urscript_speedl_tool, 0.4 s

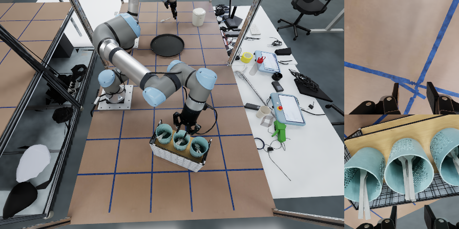R 49 676 267, -24 91 -34, 82 0 -57, 40. L 31 950 1795, 13 99 3, -34 1 94, 40. Camera 1022, 0 88 48, 100 0 0

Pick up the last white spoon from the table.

speedl(in_tool([0.000, 0.000, 0.000, 0.00, 0.00, 0.00]), a=5) # right
rq_move(139) # right
speedl(in_tool([0.070, 0.150, 0.027, -0.02, 0.18, -0.24]), a=5) # left
rq_move(138) # left
